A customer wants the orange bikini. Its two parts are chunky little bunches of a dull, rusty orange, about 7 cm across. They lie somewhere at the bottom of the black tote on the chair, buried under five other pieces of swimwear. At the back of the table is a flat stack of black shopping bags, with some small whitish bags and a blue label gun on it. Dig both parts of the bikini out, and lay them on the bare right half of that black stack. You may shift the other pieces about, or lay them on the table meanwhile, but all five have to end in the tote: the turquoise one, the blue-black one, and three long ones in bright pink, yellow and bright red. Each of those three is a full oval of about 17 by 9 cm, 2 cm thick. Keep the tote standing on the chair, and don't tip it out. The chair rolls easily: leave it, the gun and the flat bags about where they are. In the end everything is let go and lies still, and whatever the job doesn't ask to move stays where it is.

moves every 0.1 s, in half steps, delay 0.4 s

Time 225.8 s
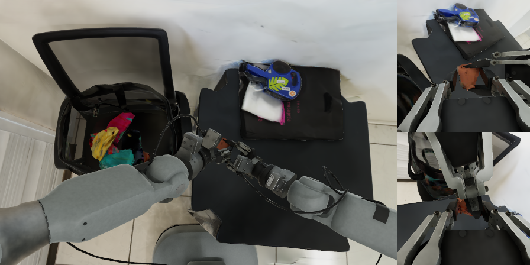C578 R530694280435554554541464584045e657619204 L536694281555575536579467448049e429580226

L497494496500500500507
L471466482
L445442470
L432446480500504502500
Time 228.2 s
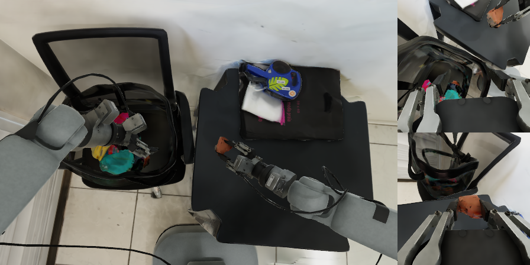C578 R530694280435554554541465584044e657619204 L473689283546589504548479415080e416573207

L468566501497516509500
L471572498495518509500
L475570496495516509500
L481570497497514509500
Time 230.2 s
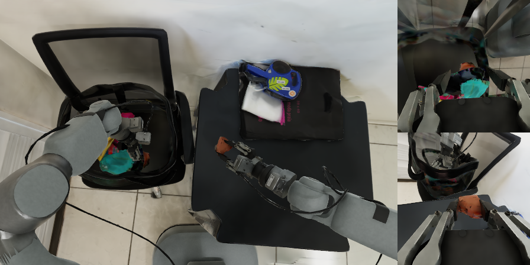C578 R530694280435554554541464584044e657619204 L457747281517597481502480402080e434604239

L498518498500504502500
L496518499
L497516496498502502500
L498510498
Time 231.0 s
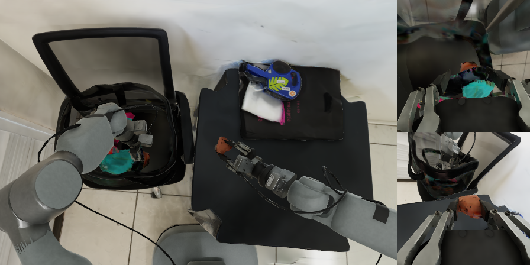C578 R530694280435554554541464584044e657619204 L457753281514597480498480402080e437609241

L498502498
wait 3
R507504507498502500500e500500500
R524518526494506501500e500500500
R553536554488512502500e502504498
R584550582482518503500e501506496
R611558602481524505500e503508495
R638556616481530507500e503508495
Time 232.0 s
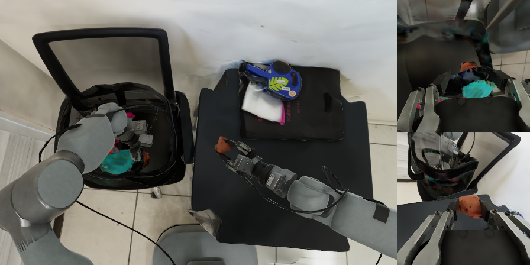C578 R531695282436554554542466584044e657620204 L457753281514597480498480402080e437609242

R661554618481532509500e503510493
R679544619484534513500e503510493
R693532617488536514500e503510493
R701520608494536513500e503510493
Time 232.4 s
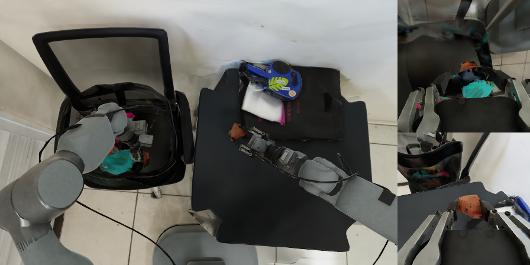C578 R550705300441559555555480581044e658621203 L457753281514597479498480402080e437609242

R701508592498534512500e503510493
R694496574500530512500e503510493
R678488561504526510500e503508493
R656482550507524507500e501506496
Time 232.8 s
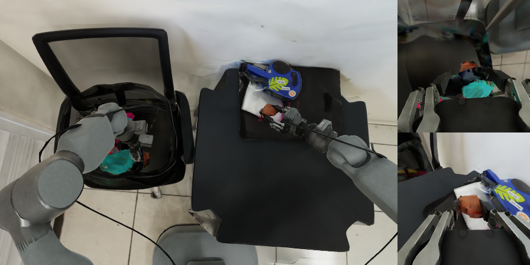C578 R585710322447557563574495567044e658622202 L457753281514597479498480402080e437609242

R618482532505518505500e501504496
R571496511502510502500e502504498
R531502503e500502498
R506504499
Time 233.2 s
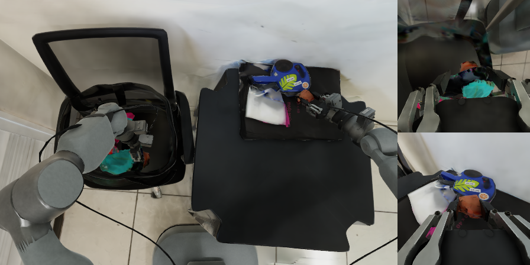C578 R619707335455551573585500553044e659624201 L457753281514597479498480402080e437609242

R499506496
R500506498
R500506498
R499506496
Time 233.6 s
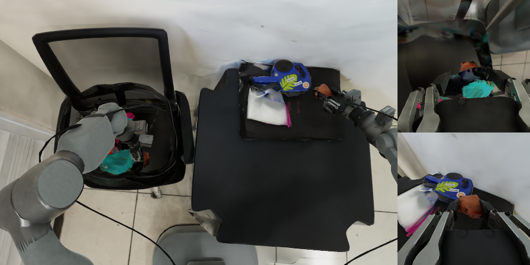C578 R628705337458550576587500549044e659624201 L457753281514597479498480402080e437609242

R498504498
hold
hold
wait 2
R502502498 L503512495504498499509
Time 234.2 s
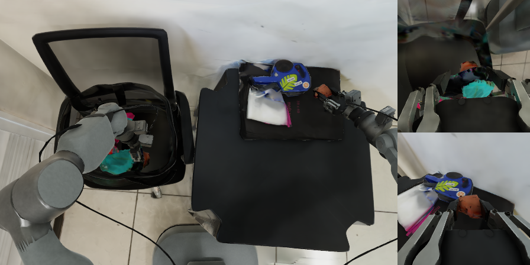C578 R628706337458550575587500549044e659624201 L457753281514597479498480402080e437609241

R503504495 L504522489506496501509
R507506495 L505526481504494499506
R510506496 L507526481506494499500
R512504496e497488507 L507528483506492499500
R510504496e497484509 L509526480506494499500
R506500499 L506518487
R504498501 L508518487
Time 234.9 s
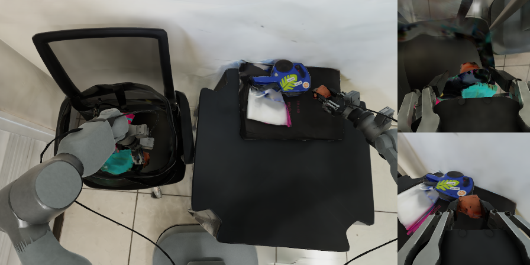C578 R628707336457550575587501549044e659624201 L457758280514598486502485401088e436610241

R506498501 L505524493
R506500499 L507530495
R508504499 L508530497
R510504496 L508528497
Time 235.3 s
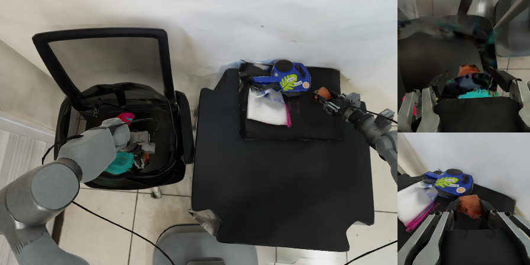C578 R630708335458551575587501549044e658623202 L458762277514598489505488401088e435612240

R510504496e497490507 L508526497
R508502497e495488509 L508524499
R504500499 L506516501
R508500501 L504514501
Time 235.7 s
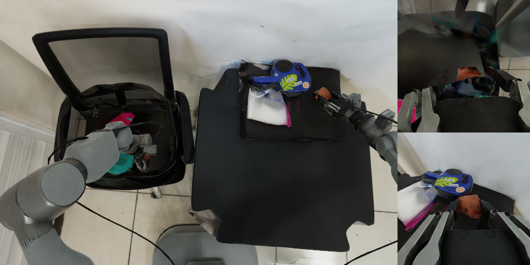C578 R630709335458550575587501549044e658623202 L459768276514598488505487401088e436616241

R512504498 L504516501
R513508494 L506516499
R513510494 L500512500502502500500
R513508494 L494508503504506501500
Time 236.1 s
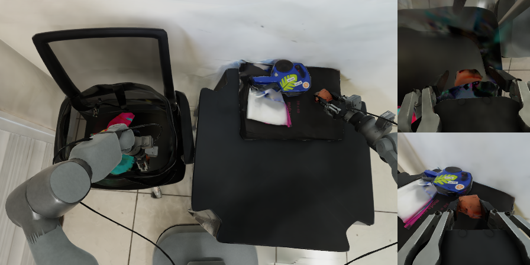C578 R631710334457550575587501549044e658622203 L459772276514598488505487401088e437619242

R515508494 L490508502505508503500
R511506494498500500500 L493506497502506502500
R514506496e497492507 L495504497502506502500
R512504498e495492509 L493504497504506501500
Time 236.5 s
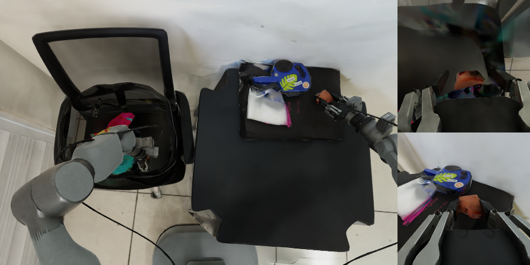C578 R633711333457550575587500549044e658622203 L459775276513599489503489401088e437621242

R510504498 L493502497504506501500
R508500499 L492500499502506502500
R508502499 L490498502502506502500
R508504497 L492498503
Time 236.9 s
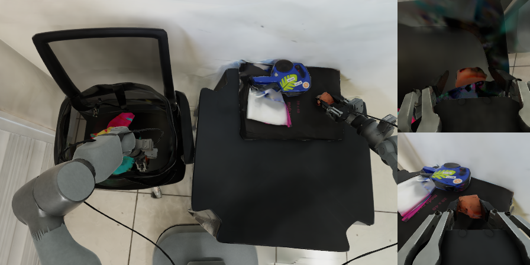C578 R635713331457551574587502549044e658622203 L457776276511599491498491400088e438621242

R510504496 L493498505504504501500
R510504496 L491500506504506501500
R510506496 L490500502504506501500
R512506496 L488498504505506503500
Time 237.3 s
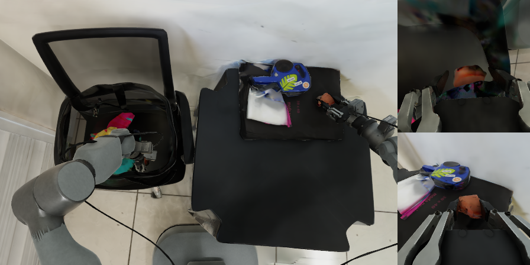C578 R635714331457551574587501549044e658622204 L456777275510599492495492400088e438621242

R512504496e497494507 L488498504505506503500
R510502496e495492507 L491498506
R504500499 L495498505
L499496504
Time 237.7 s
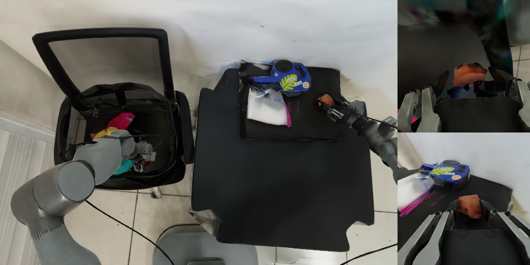C578 R636715330457551574587501549044e657622204 L454777275508599494490495401088e438620242

L499496504
L499496504
L499498504
L499498504
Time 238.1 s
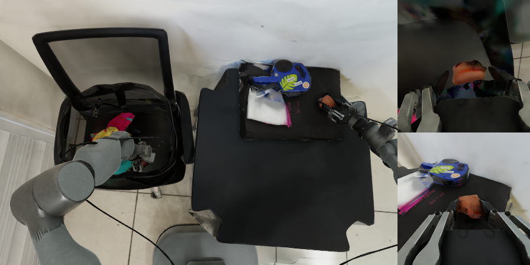C578 R637716330457551575587501549044e657621204 L453777275507600495489496401088e438620242

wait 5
R502500500500500500537 L498500500500500500495
R502500500500500500537 L498500500500500500495
R500500500500500500527 L500500500500500500494
R500500498500500500509 L500500500500500500494
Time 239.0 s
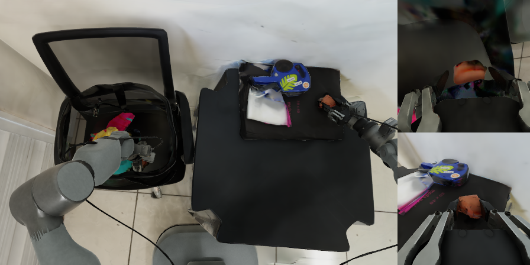C578 R637715330457551575587501549044e657621204 L453777275507600495489496401088e438619242

R499498496 L500500500500500500494
R501498496 L500500500500500500494
R503492495498496498500 L500500500500500500494
R501486496495494495500 L500500500500500500494
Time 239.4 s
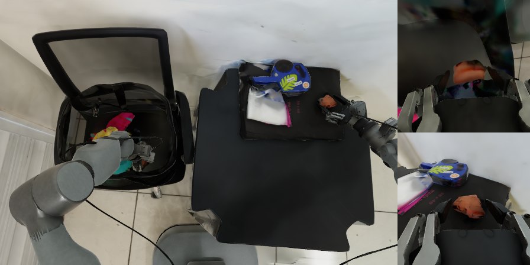C578 R638715330457551575587501549080e657621204 L453777275507600495489496401082e438619242

R504480501495496495500 L500500500500500500494
R502480502495496497500 L500500498500500500494
R500486498495496497500 L500500498500500500494
R502486502 L500500498500500500494
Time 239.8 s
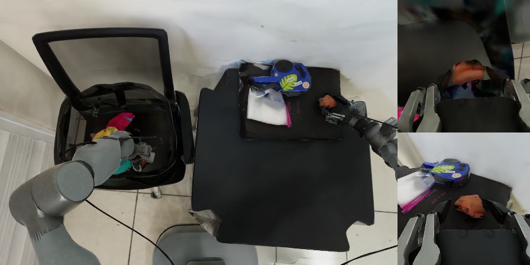C578 R638714329457553573586500551080e657620204 L453777275507600495489496401077e438619242

R500490500498498498500 L500500498500500500494
R499494496 L500500498500500500494
R502492498498496498500 L500500498500500500494
R500490498 L502500498500500500494
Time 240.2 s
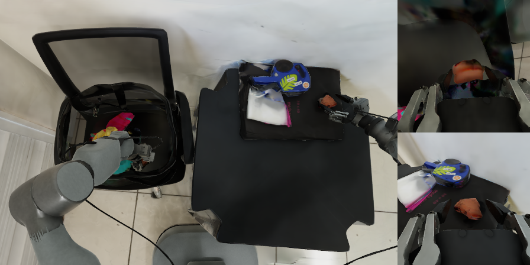C578 R638711330456556570585500553080e657618204 L453777276507600495489496401071e438619242

R504490499497498496500 L502500498498500500494
R502490498 L502500498498500500494
R500490498496498499500 L502502500500500500494
R499492496496496499500 L502502500500500500494
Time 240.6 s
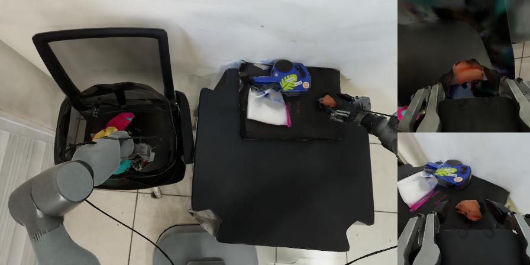C578 R638709329455558568584500555080e657616204 L453776276507600496489497401066e438619242

R502490500 L502502498500500500494
R502490500498498498500 L502502498500500500494
R502492498495498497500 L502500498500500500494
R502490500 L502500498500500498494
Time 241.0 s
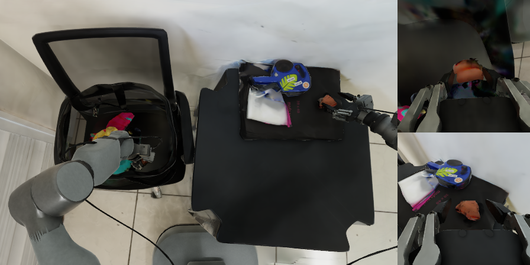C578 R638707329455560566583500556080e657615204 L453776276507600496489496401060e438619242

R500494502 L500500498500502498494
L500500498500500500494e509498503
L500500500500500500494e509498505
L498500500500502500494
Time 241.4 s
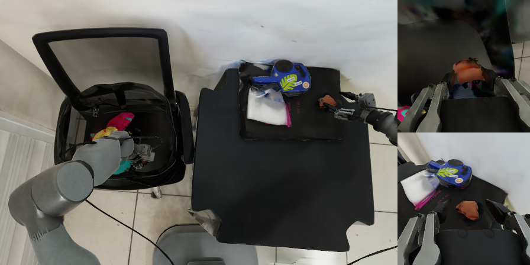C578 R638705329455562564582500557080e657614204 L453776276507600496489497401055e438619242

L498500500500500500495
L498500500500500500495
L498500500500500500507
R493502509498496498495 L509498505500496498500
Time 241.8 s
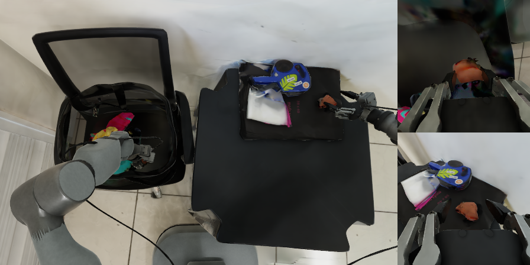C578 R638705329455562564582500557080e657614204 L453777275507600496488496401051e438619243

R487504518495494497495 L518496509499494496500
R489500520497496496494 L520496509499496496500
R493500519497496496494 L522494509499494494500
R492502524495494497494 L526492510499492492500
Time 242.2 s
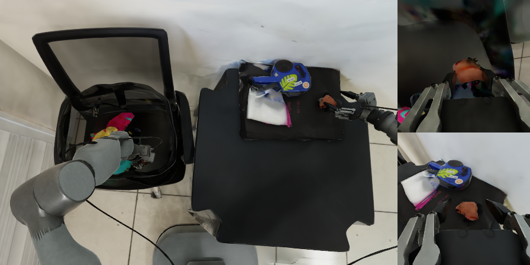C578 R638706329455563563581500558079e656614205 L453777275508600495489496401051e438619243

R491500522497496496494 L520492509499494494500
R493500521497496496494 L513488508
R493504519495496497494 L511482508
R491500522497496496494 L512480510
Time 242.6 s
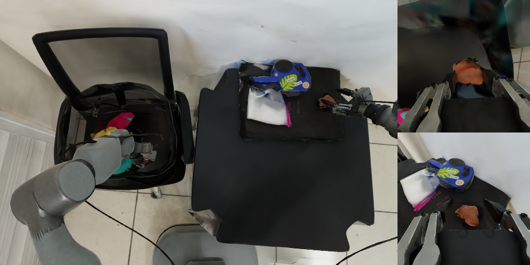C578 R635706333453566559578500562071e653614211 L457775277512599495494495400051e438619243

R493500519497496496494 L509480509
R495502519497498496494 L507480505
R493500519498498498494 L505480505
R494500515498498498494 L503484504
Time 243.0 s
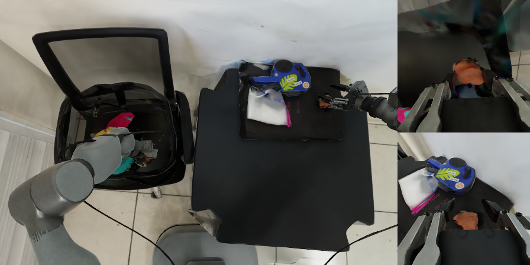C578 R632707337453569556576500565063e649615217 L458773278513599495495495400051e438618242

R496500515498498498494 L501486504
R494500513498496498494 L502486502
R496500513498498498494 L503486504
R498498512500500498494 L504488501
